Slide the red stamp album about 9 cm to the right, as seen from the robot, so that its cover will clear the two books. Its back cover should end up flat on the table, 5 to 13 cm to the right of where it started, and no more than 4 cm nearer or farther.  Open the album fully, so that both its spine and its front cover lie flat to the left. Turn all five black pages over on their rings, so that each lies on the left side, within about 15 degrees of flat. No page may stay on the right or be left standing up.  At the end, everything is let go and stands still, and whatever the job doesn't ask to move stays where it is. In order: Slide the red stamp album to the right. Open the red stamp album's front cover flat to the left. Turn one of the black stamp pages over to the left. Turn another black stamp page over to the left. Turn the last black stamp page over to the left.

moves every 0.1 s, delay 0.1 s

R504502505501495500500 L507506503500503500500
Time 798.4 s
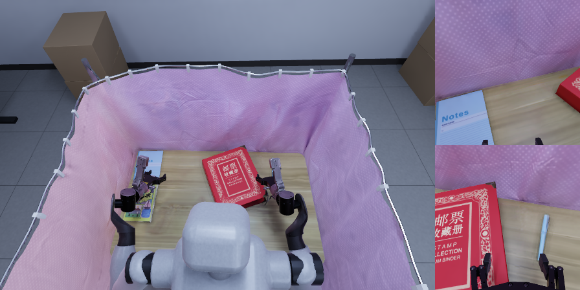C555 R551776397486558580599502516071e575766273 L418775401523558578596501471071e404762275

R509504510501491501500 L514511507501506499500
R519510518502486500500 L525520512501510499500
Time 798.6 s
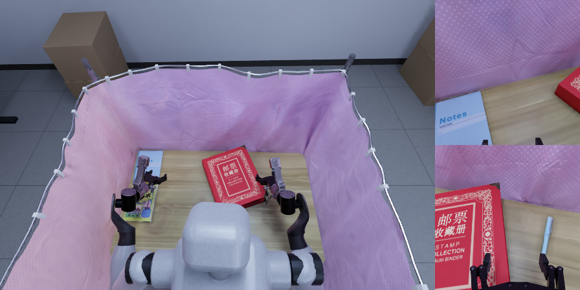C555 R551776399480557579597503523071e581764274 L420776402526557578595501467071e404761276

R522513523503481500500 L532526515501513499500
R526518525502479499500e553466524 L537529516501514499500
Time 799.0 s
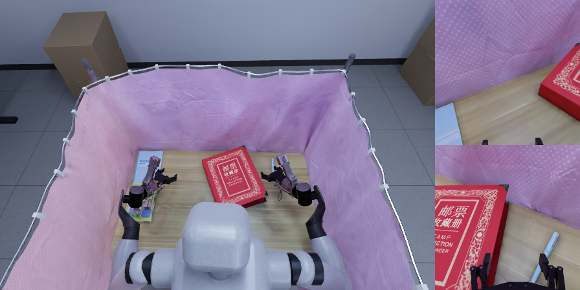C555 R557782408455553572586503551071e599753282 L434787409542555572587500450071e403761283

R513525523502479500500 L537527517501515499500
R507526522502479500500 L538526517502514499500
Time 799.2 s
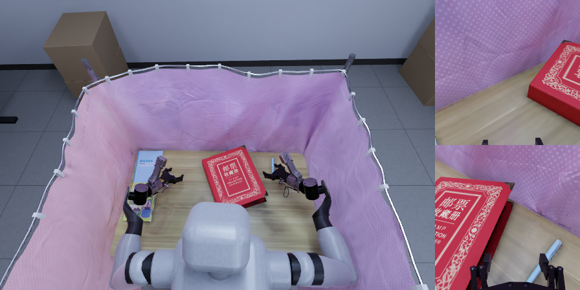C555 R559787412443551565576503565071e602749290 L442792412550554568581500441071e403761288

R501526521503480501500 L539525518502514498500
R493525519503480502500 L541524517501514498500
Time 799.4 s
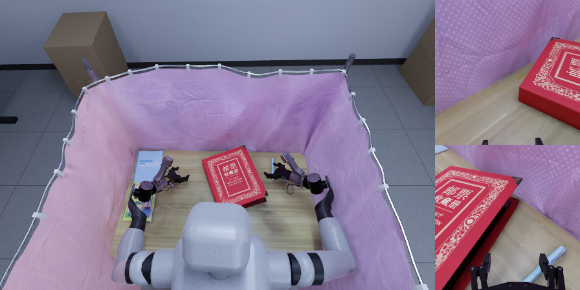C555 R559793415434550556565501576071e600748299 L450797415557552564574500433071e405761294

R488526517503479502500 L541522518501514499500
R489518514502484501500 L532515514501511499500
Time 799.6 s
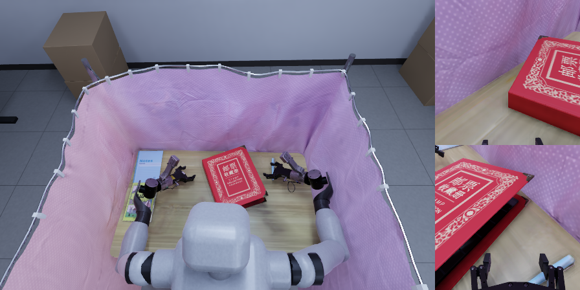C555 R557799417425548546552500585071e596747310 L458802418564551558567500426071e408761301

R492510511501490501500 L522510510501507499500
R495503506501496501500 L510505505500503500500
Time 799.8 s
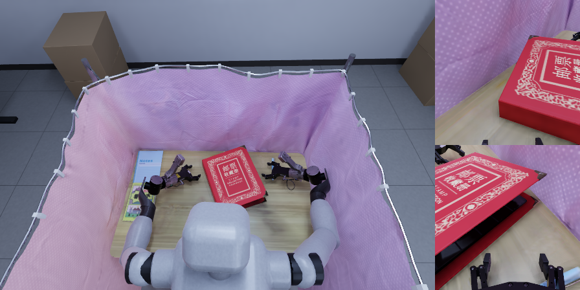C555 R556801419422547541547500588071e592745317 L462803420566550556564500423071e409761305

R498501503 L505502502
hold
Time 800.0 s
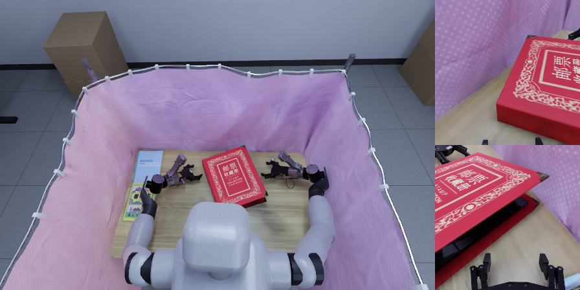C555 R555801420421547540545500589071e590744320 L463804421567550555563500422071e410760306

hold
hold
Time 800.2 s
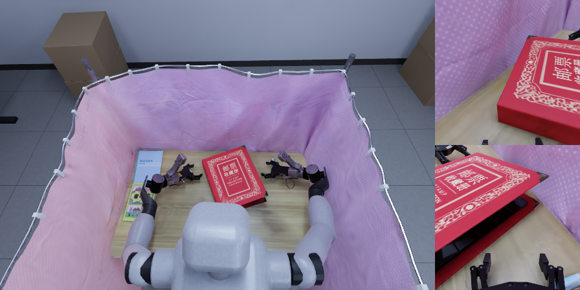C555 R555801420421547540545500589071e590745320 L463804421567550554563500422071e411760307

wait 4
R490499497 L503500502
R480499494 L506500505
R472499490 L507499507
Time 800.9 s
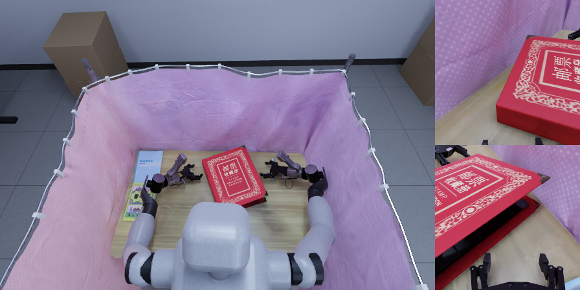C555 R551801419421546540545500589071e591746318 L465804422568550554563500422071e411760308

R470499488 L507499508
R476499489 L506499507
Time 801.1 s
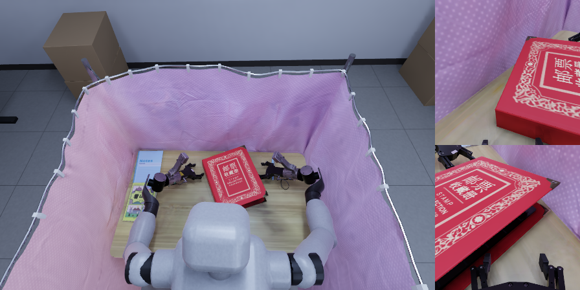C555 R545801417421547540545500589071e591748315 L466804423568550554563500422071e412760309

R482500491 L505499506
R496500496e506498496 L506499505
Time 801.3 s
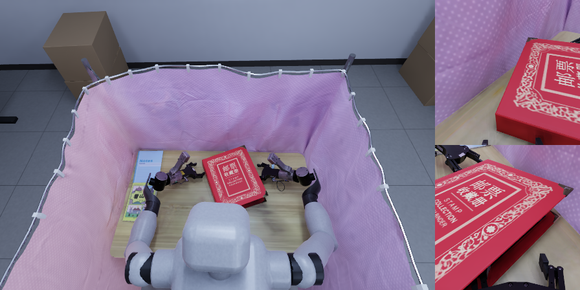C555 R541801416421547540545500589071e591749312 L467804424568550554562500422071e413760310

R505499498e507495499 L509499505
R513500499 L516499506
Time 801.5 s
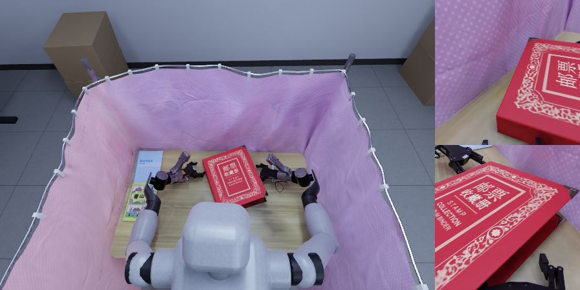C555 R541800415421546540545500589071e592749312 L468804425567550554563500422071e414760311

R516500498500501499500 L521500507
R517500498 L523500507
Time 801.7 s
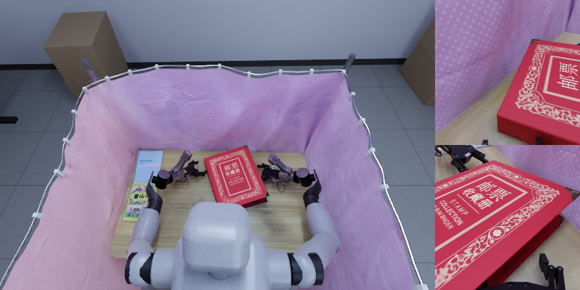C555 R544800415421547540546500589071e594748312 L471803427567550555563500423071e416760312

R500500500 L500500500
R500500500 L500500500
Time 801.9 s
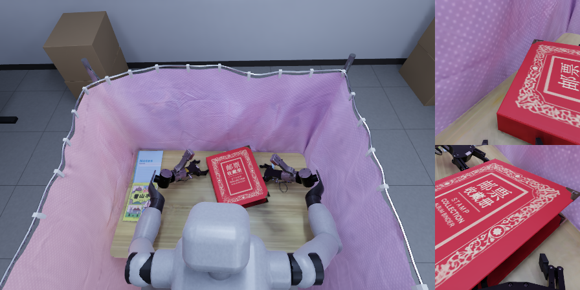C555 R546800415422547541546500589071e594748311 L473803427568550554562500422071e416760313

L495501500
R501500498
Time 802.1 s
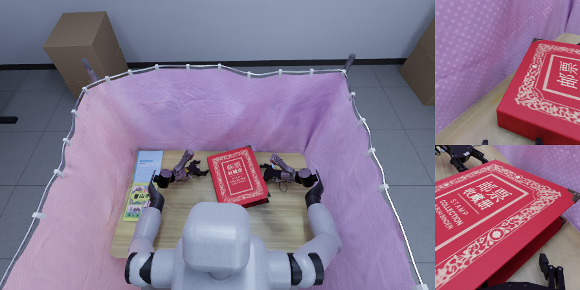C555 R545800415422547541546500589071e594748311 L472804427568550554562500422071e416760313

hold
hold
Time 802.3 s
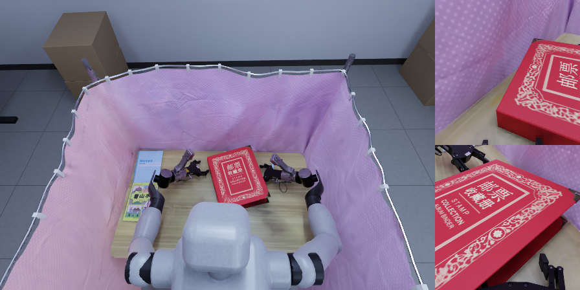C555 R545800415422547541546500589071e594748311 L472804427567550554563500422071e416760314

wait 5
R505501503 L504500502500503500500
R510503506 L508500504501507500500
R512502505 L510500505501506500500
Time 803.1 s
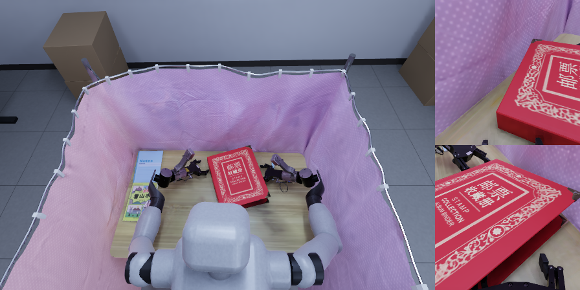C555 R547801415421547540546500589071e594747312 L474803428570550551559501419071e417759316

R509501501 L510500506
R512501499 L517500506
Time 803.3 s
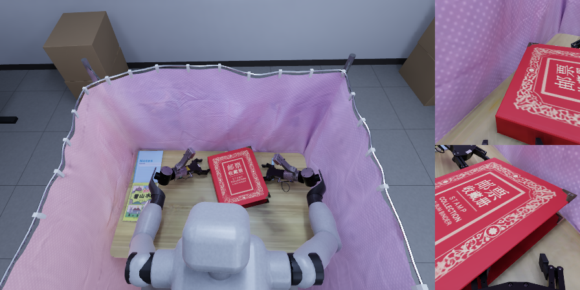C555 R549801415421547540546500589071e594747313 L475803429571549551558501418071e418758318

R516500499500502500500 L523500507
R518500499 L525501507
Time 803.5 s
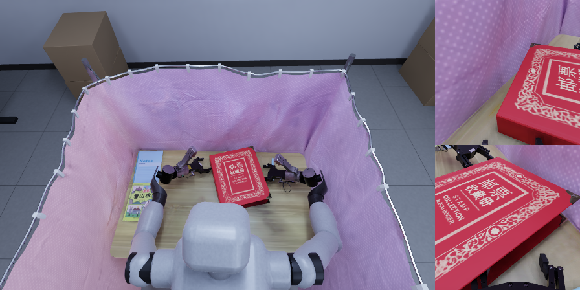C555 R552801415422547541546500589071e595747312 L478803431570549551558501419071e420757320

R517500498 L524500507
R517501497500502500500 L522500507
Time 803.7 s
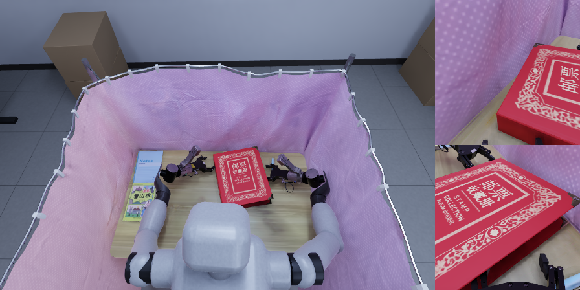C555 R555801414422547541547500588071e596746312 L483802433571549551558501419071e423757322

R517500498e510493497 L522501507
R514501498e509493498 L519501506
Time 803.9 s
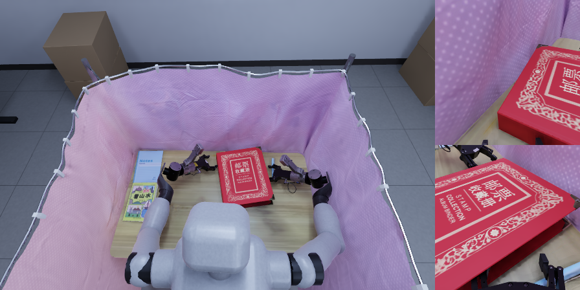C555 R558800414422546543548500588071e597745311 L484802434571549551558502418071e425756324

R500500500500500500500 L500500500500500500500
R500500500 L500500500500500500500
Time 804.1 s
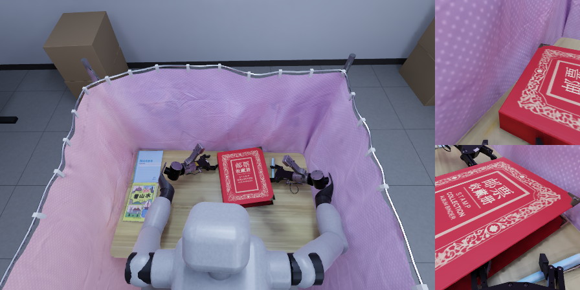C555 R559801414422546543548500588071e598744311 L486802435571549551558501418071e425756324

L493505500
R502502500 L501503501
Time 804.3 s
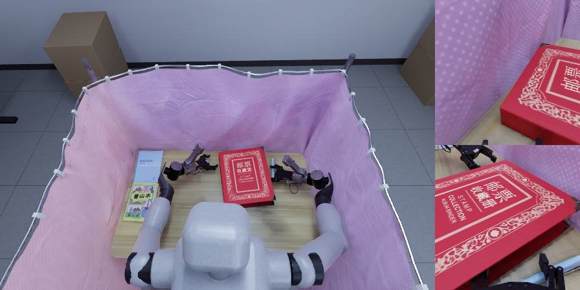C555 R559801414422546543548500588071e598744311 L485803435570550551558501419071e425756324

hold
hold
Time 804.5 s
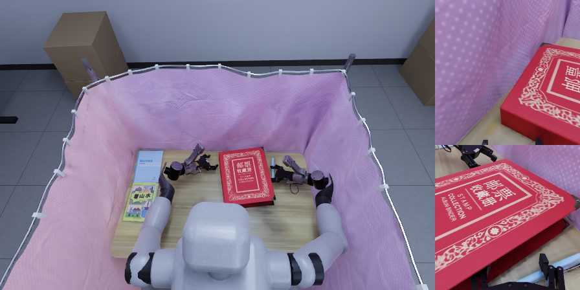C555 R560801414422546543548500588071e598744311 L485803435570550551558501419071e425756324

hold
hold
R493487500499500498500 L489494496500501499500
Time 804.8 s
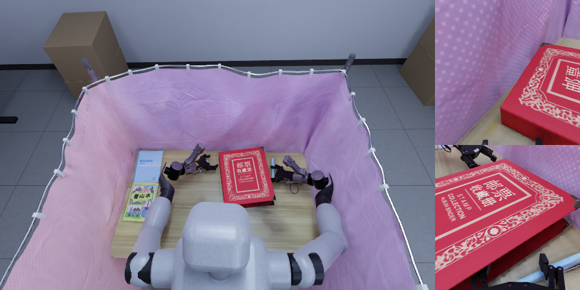C555 R560801414422546543548500588071e598744311 L485803435570550551558501419071e425756324

R487473499 L478488493501501498500
R485459499501500500500 L466478492502500498500
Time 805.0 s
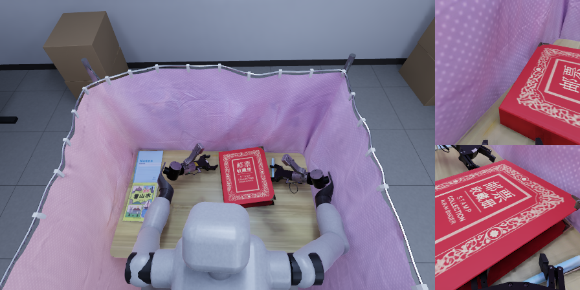C555 R558798414423547543549501587071e599744310 L484801434571549550557501418071e423756323

R486455498 L464472489502501497500
R481452498502500501500 L468464490502501497500
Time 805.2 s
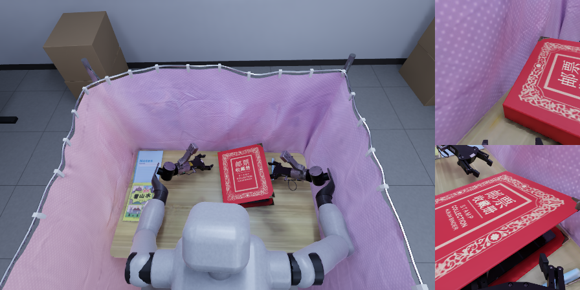C555 R555789414423547543549501587071e602742307 L477796432573547550557501418071e419756320

R476451498502500502500 L472461491502501497500
R468453497502499502500 L482454492503502497500
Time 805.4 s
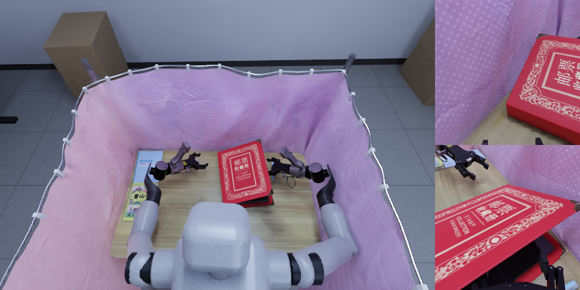C555 R551780414422545544549500587071e604741306 L471789430574545550556500417071e414756318

R463455497502499502500 L488453493502501497500
R456459497502499502500 L498451495502501496500
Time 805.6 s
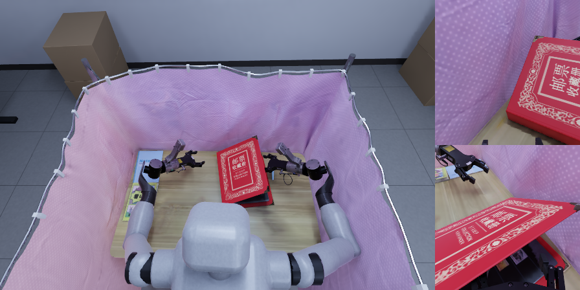C555 R544771413422544544549500587071e605740305 L468780429576542550555500417071e411755317

R453462497502500502500 L503451496503502497500
R448467495502499503500 L509450498503502497500
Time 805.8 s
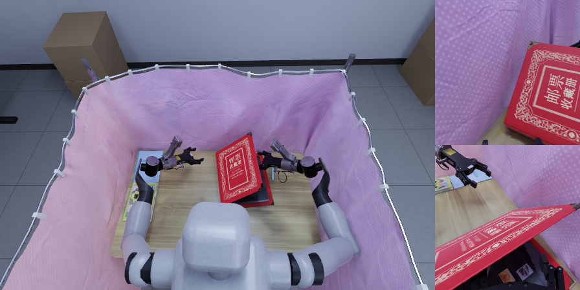C555 R533762413421543545550500587071e604741306 L469769427578539549554499416071e409755317

R445471495502499503500 L512450499503502497500
R442478494502499502500 L513458500502502497500
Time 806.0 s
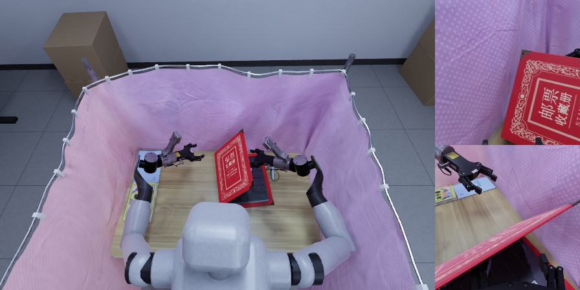C555 R523756412421540545550500587071e601743308 L471759427579537549553500415071e409753318

R440483493502499502500 L513466500502501497500
R442490492 L503481500
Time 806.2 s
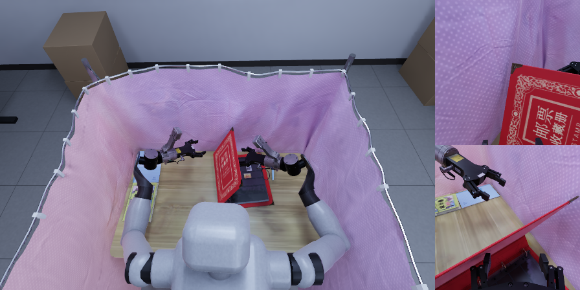C555 R512753412420539546550500587071e597745311 L474753427580535549552499415071e409753320

R444494492 L493492499
R450499493 L476502496500499501500
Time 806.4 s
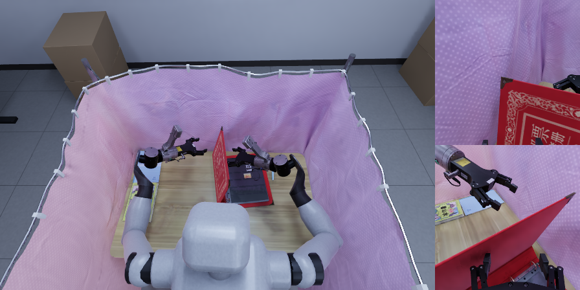C555 R501752410420539546550500587071e592748314 L473751427580534549552500415071e409752320

R454502494 L465507493499498502500
R485508497497504499500 L453513489499497505500
